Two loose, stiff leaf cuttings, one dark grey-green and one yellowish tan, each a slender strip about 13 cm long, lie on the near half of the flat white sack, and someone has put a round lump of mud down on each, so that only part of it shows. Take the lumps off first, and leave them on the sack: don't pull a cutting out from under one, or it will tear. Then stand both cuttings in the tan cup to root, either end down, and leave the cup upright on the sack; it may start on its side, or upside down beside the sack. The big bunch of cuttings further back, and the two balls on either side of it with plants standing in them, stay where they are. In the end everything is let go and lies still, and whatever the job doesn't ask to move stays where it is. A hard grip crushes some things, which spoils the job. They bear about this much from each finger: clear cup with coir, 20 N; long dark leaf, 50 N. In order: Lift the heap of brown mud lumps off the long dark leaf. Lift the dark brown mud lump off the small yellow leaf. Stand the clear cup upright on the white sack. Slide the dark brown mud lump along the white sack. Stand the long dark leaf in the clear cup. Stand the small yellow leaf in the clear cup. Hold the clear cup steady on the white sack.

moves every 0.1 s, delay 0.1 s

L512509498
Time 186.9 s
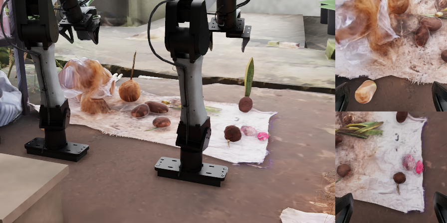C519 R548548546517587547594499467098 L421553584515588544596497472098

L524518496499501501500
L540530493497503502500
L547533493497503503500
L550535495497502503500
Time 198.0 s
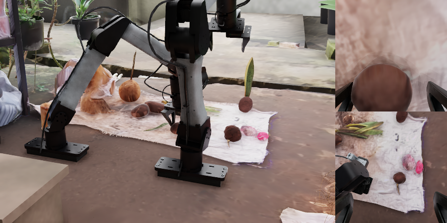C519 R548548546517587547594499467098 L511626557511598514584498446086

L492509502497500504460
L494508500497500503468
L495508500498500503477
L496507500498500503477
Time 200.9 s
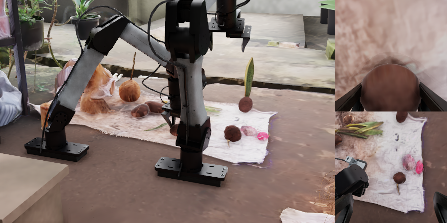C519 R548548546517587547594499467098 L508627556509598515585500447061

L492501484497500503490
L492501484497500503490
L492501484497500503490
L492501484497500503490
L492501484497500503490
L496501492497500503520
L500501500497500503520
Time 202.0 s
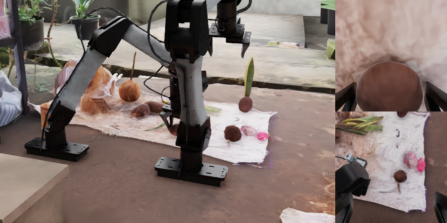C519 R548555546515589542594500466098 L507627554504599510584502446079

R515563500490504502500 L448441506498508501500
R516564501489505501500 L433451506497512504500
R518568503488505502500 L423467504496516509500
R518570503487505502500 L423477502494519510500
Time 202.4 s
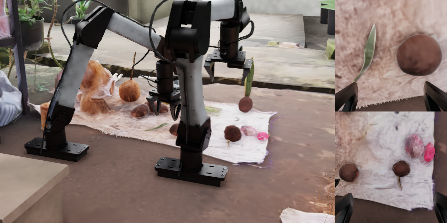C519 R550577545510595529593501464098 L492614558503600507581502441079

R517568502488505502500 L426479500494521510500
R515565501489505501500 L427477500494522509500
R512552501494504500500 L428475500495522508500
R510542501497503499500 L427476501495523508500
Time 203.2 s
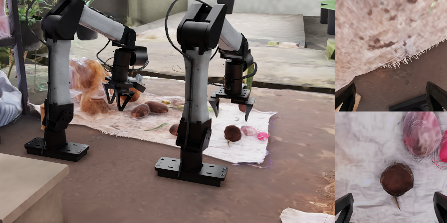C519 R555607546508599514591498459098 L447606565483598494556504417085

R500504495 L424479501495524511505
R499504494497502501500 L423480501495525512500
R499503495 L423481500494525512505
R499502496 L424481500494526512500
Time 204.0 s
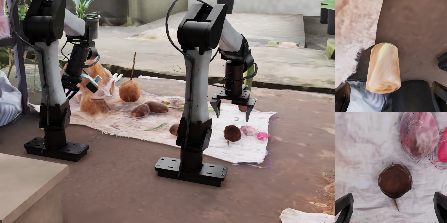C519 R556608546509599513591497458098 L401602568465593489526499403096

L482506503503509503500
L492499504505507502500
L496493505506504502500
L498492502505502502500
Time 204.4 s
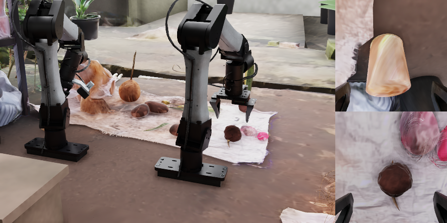C519 R556608546508599512591498458098 L396606569463592490518497402096

L498492499504501502500
L498492498504500502500
L498493498503500501500
L499496498
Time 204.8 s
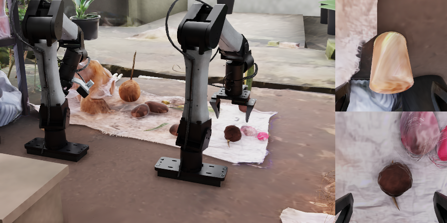C519 R556608546508599512591498458098 L395604570462592494516500401096

L500499498
L500500498
L500500498
hold
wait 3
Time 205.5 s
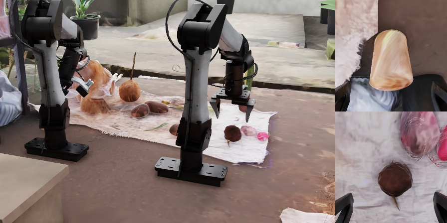C519 R556608546508599512591498458098 L395603569461592494516501401096

hold
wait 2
R502514499 L496510500
R503527498 L492520499
R503526499 L493518501
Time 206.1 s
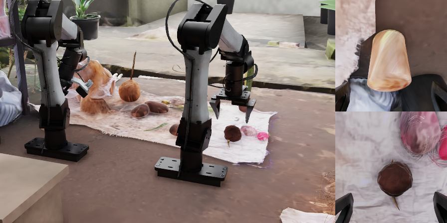C519 R556610544508599511590498457098 L395605568461592493517499401096

R504525504502499499485 L492520506503501500494
R505521509504498497485 L491520510504501500494
R505522508504498497492 L489523508503501500500
R504516507503498498500 L492517509
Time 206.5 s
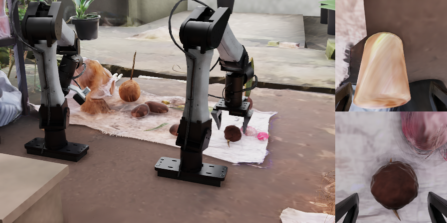C519 R555619543507599510590498456084 L392611566462592492518499402092

R505510508503498498500 L494515510503502501491
R505505508503498498500 L494514509502502501491
R503504506502498499500 L494514507502501501495
R502505504 L494513507
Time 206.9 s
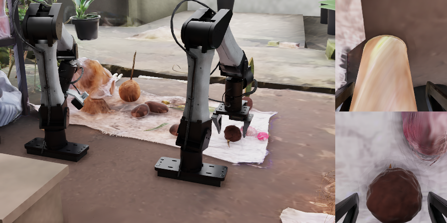C519 R556622544508599511590498457084 L390615567462592493517500401083

R501505503 L494512507
R501504502 L495509507
R501504502 L495509506
R501504502 L496509505
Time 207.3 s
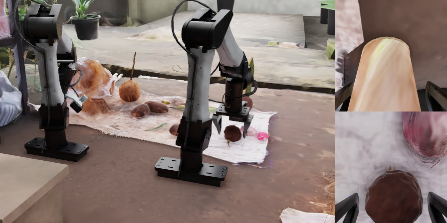C519 R556622544508599511590498457084 L389618567461592494517501401083

R501504502 L496509504
R501504502 L497508504
R501503502501499499460 L497506505
R501503503501499499460 L498505505
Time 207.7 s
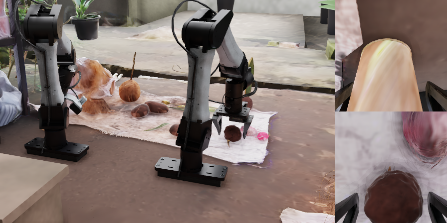C519 R556623544508599511590498457075 L388619567461592495517501401083

R500502503501499500467 L498504504
R500502503501499500476 L498504503
R500502503501499500476 L498504503
R500502503501499500476 L498503503
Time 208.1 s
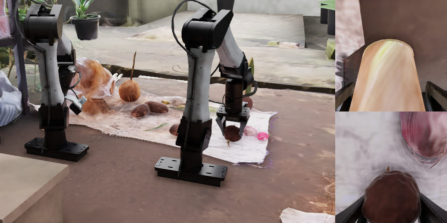C519 R557623544509599511590497457056 L388620568461592495516501401083

R500502503 L499501502
R500502503
R500501502
R500501502
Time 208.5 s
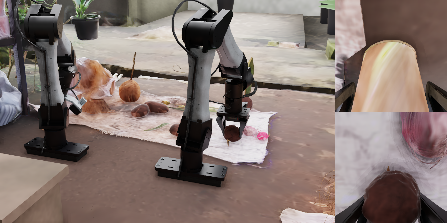C519 R557623544509599511590497458056 L388621568461592495516501401083

R500502502
R500502502
R500501503
R500501502
R500501502 L500500500500500500495
R500501502 L500500500500500500495
R500501502 L500500500500500500495
R500501502 L500500500500500500495
R500501502 L500500500500500500495
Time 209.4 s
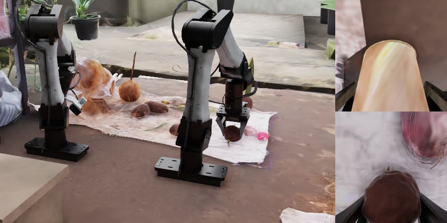C519 R557623544509599511591497458056 L388621568461592495516501401077

R500501502 L500500500500500500495
R500501502 L500500500500500500495
R500501502 L500500500500500500495
R500501502 L500500500500500500495
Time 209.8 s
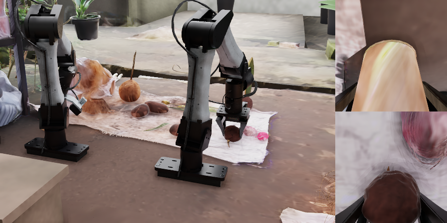C519 R557623544509599511591497458056 L388621568461592495516501401070

R500501502 L500500500500500500495
R500501502 L500500500500500500495
R500501502 L500500500500500500495
R500501502 L500500500500500500495
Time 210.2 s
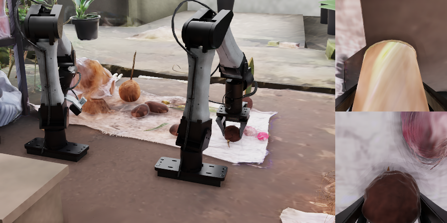C519 R557623544509599511591497458056 L388621568461592495516501401066

R500501502 L500500500500500500495
R500501502 L500500500500500500508
hold
hold
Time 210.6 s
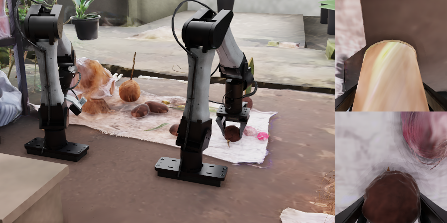C519 R557623544509599512591497458056 L388621568461592495516501401065

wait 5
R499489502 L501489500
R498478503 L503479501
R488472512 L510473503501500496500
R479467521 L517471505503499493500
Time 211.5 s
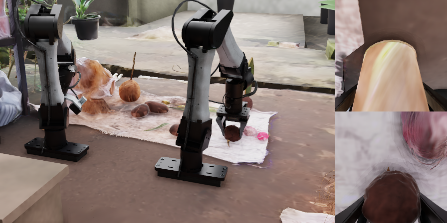C519 R556622544509599511591497458056 L388618568461592494516500401065

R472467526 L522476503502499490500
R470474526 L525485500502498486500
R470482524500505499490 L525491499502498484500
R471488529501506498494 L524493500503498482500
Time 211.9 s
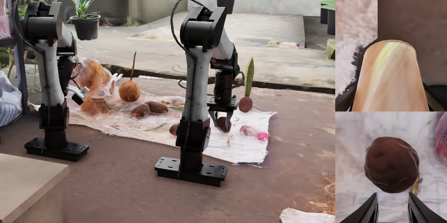C519 R546617552506599512592499462035 L392613570467594496516501401065

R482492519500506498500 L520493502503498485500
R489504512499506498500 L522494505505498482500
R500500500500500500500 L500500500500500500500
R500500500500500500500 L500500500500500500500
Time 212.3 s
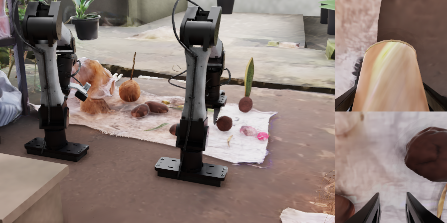C519 R539617559506599513592499461032 L396613570479598496519500402065

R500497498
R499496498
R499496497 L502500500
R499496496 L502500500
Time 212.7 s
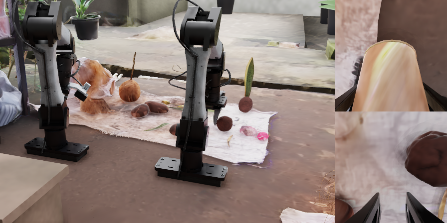C519 R539618560506599514592499462032 L396612569479598496519500402065

R500496496
R500485496498498500500 L510500502501500493500
R501473496498496500500 L518500503503499486500
R504468500498488499508 L525499505504499480500
R507466503499482499508 L531498507506499475500
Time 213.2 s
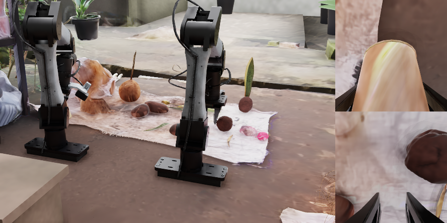C519 R539616560506599512593499464034 L398613570484599496519499402065

R511472503498478499522 L533496508507499473500
R513478502497475499518 L535494509508499472500
R515486502495474500527 L536493510509499472500
R515493502494473500518 L537493510509499471500
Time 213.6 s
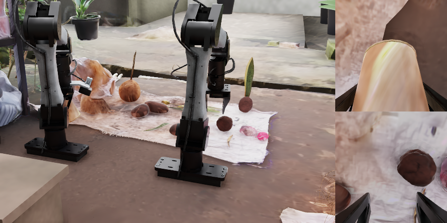C519 R543608563506599514598497483061 L406614571506600499521498402065

R516497503494472501527 L538494510509499471500
R515496503495472501518 L538494509508499471500
R516495505496474501516 L538493509509499471500
R515495505497477501507 L538492510509498470500
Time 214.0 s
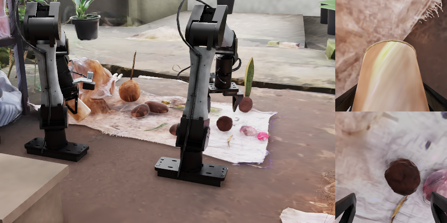C519 R548608565504599510600496508093 L415613572530595505523498403065

R509495502497484501500 L537492510509498470500
R503496498498490501500 L537491511509498470500
R499495496498494502500 L537490511509499469500
R498495497499497502500 L537490511509498469500
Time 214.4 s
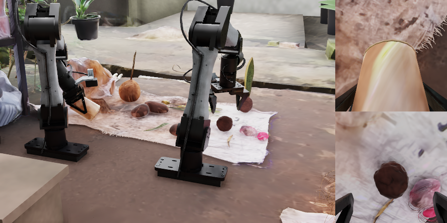C519 R551609567503600509597495523098 L424613574552585511524497403065

R498495497 L536489512508498469500
R499495498 L536488512509498469500
R499495498 L535487513509498469500
R500496499 L535486512509497468500
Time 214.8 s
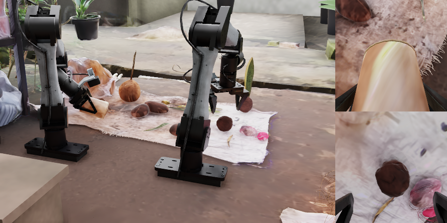C519 R551608566502600508597496525098 L433613575571569516525496403065

R499498499 L535486513508498470500
L534487513508498472500
L532489514507499477500
L529491514507499481500
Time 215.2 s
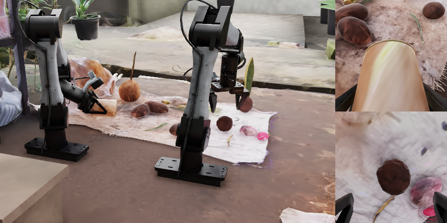C519 R551608566501600508597498525098 L443614576584551520527494404065

L525493514506499485500
L522496514506499487500
L516500512506499489500
L511503510505500491500
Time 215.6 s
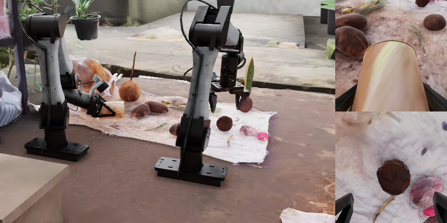C519 R551608566501600508597498525098 L450617578588542522528492404065

L508502508506500493500
L507498507506501494500
L506497504506502495500
L505498504505502495500
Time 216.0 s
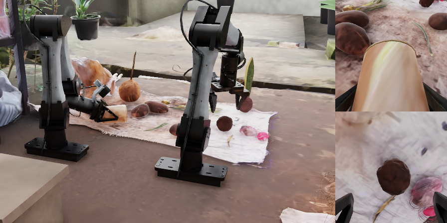C519 R551608566501600508597498525098 L451621579588540524530492405065

L504498501504502495500
L505498500503503495500
L504499499502502496500
L504501498501502497500
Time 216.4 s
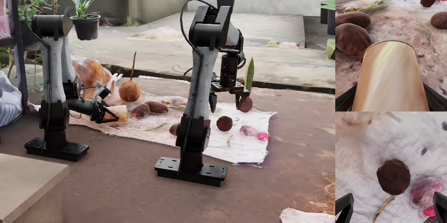C519 R551608566501600508597498525098 L452621580589538525529494405065

L503502498501502497500
L503502498
L503502497
L502502497
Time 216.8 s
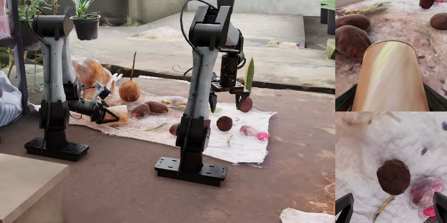C519 R551608566501600508597498525098 L452622581590536525528495404065

L502501497
L502501497
L502501497
L502501497
L501501497
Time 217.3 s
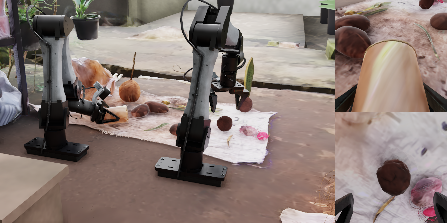C519 R551608566501600508597497525098 L452622581590535525528495404065

L501501497
L501501497
L501501497
L501501498
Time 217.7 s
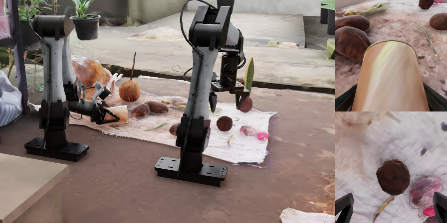C519 R551608566501600508597497525098 L452622581591535524528496404065

hold
hold
hold
R500504501499492500500 L500501499499500500518
R501509502499484499500 L500501499499500500518
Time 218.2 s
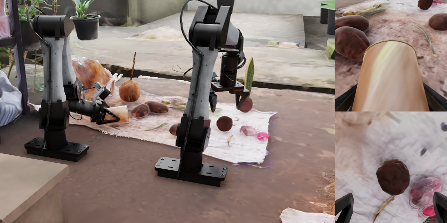C519 R551607566501600508597497525098 L453622580591535524527494404069

R501512502500476499500 L499500501498500508511
R501515502499472500500 L498498504499500516500
R500527500498475500495 L497496507499500523500
R499537499497478501495 L495495509499500526500
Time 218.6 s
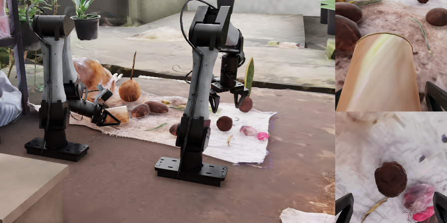C519 R551608567501599511590495543097 L453624578588543520527490404082

R498549497496485502494 L493500506497499528500
R499554498497490502494 L491503503495499529500
R500543500498494502494 L490503502495499530500
R501531502499496501494 L489501504496499530500
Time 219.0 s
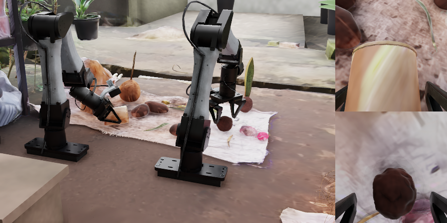C519 R550619565499600508583496555089 L453624578574565515527492404082

R501519503500498501495 L489499506496499530500
R500516500 L488498506496498529500
R498516497497499502500 L488497507496497529500
R498515496497499502500 L488498505496497529500
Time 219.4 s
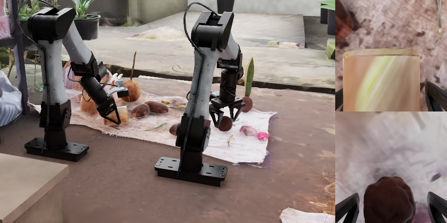C519 R551622567500599511583494556083 L452625578553584509526493404082

R497514495496499503500 L488499505495497529500
R497514494496499503500 L487499505495497530500
R497514494496499503500 L486498505495496530500
R497514494496499503500 L487497505496497529500
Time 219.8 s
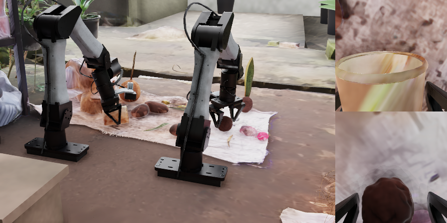C519 R551622567501599511583493556083 L451625578528596502526495404082

R497513494496499502500 L486496504496497529500
R498508496497499502500 L486496504496497529500
R500503498 L486495504496497529500
L487494503496497529500
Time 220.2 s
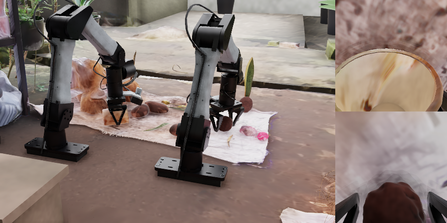C519 R550626566498600508582497557083 L450626578501600496527496404082

L486493503496498530500
L486492502495498530500
L486491501497498522500
L486490501499498514500
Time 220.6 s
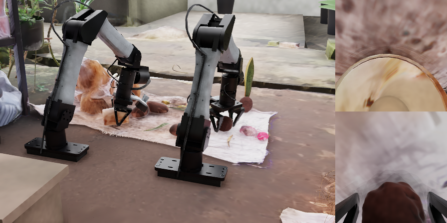C519 R550626566498600508582497557083 L449627578475596490528497404082

L487489500501498508500
L492490503501499505500
L495492505502499503500
L496492506
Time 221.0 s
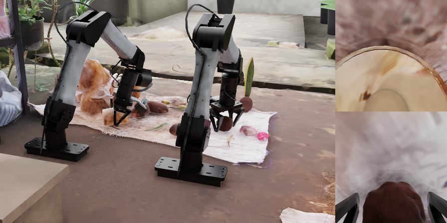C519 R550626566498600507582498557083 L447626577467594488529498404082

L498494505
L499495503
L499497502
L500498501
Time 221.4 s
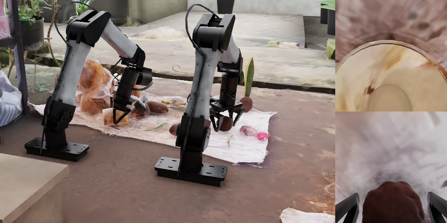C519 R550625566498600507582497557083 L446624578466593489529499404082

hold
hold
R500500500500500500495 L501499501501500499495
R500500500500500500495 L501499501501500499495
R500500500500500500495 L501499501501500499495
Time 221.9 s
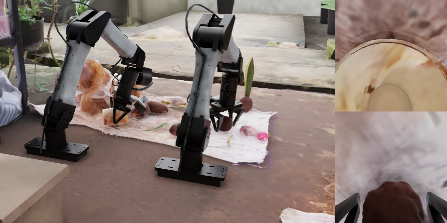C519 R550625566498600507582498557080 L446624578465593489529499404080

R500500500500500500495 L501499501500500499495
R500500500500500500495 L501499501500500499495
R500500500500500500495 L501499501501500499495
R500500500500500500495 L501499501500500499495
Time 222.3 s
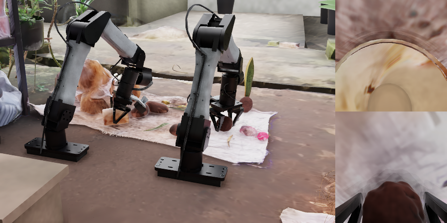C519 R550625566498600507582498557073 L446624578465593489529499404073

R500500500500500500495 L501499501500500499495
R500500500500500500495 L501499501500500499495
R500500500500500500495 L501499500500500499495
R500500500500500500495 L500500500500500499495
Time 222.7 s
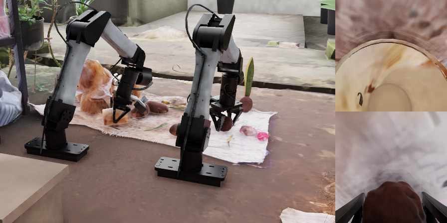C519 R550625566498600507582498557066 L446624578465593489529500404067

R500500500500500500495 L500500500500500500495
R500500500500500500495 L500500500500500500495
R500500500500500500495 L500501500500500500495
R500500500500500500495 L500501500500501500508
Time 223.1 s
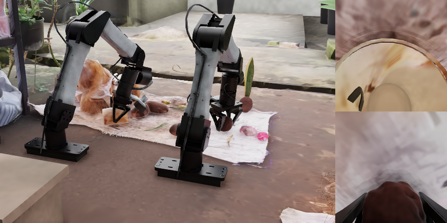C519 R550625566498600507582498557060 L446624578466593489529500404065

R500500500500500500495
R500500500500500500495
R499500500500500500495
R499500499500500500495
